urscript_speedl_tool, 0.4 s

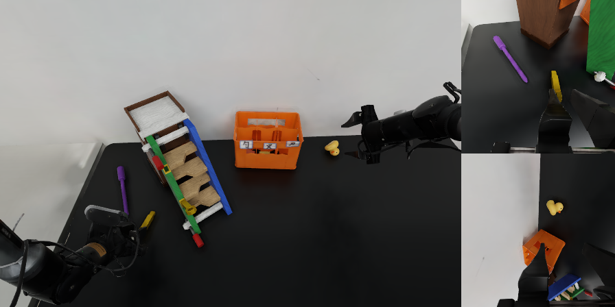R 298 486 462, -33 77 55, 2 59 -81, 66. L -265 585 258, 21 70 69, 96 -1 -28, 30. Camera 628, -3 76 65, 100 4 0

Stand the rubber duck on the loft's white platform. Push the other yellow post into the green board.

speedl(in_tool([0.053, -0.011, 0.040, 0.01, -0.14, 0.71]), a=5) # right
rq_move(85) # right
speedl(in_tool([0.000, -0.002, 0.001, 0.01, 0.00, 0.01]), a=5) # left
rq_move(177) # left
